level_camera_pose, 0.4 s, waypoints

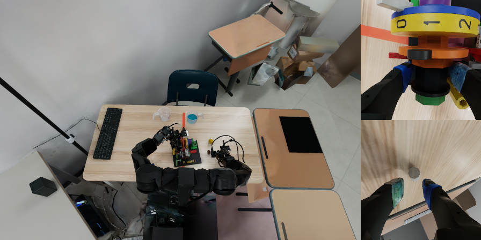R 350 1243 468, 40 79 46, -14 -44 89, 22. L 19 1176 502, 42 90 6, 17 -2 -99, 44. Camera 1268, 2 87 50, 100 -2 0
R588811367540579546486456589022 L505794375542590506517498401044

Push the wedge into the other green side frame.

R588812368540579546486456589023 L505794375542590506517498401000
